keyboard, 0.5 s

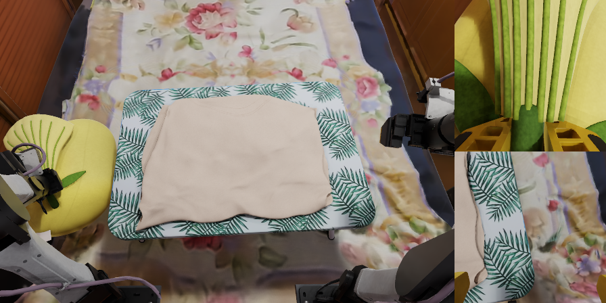R 398 564 347, 6 91 40, 99 1 -16, 94. L -505 800 355, -26 81 52, 89 0 46, 18. Camera 1065, 0 87 49, 100 0 0

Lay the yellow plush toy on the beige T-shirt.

L> a6 r24 s1 x18
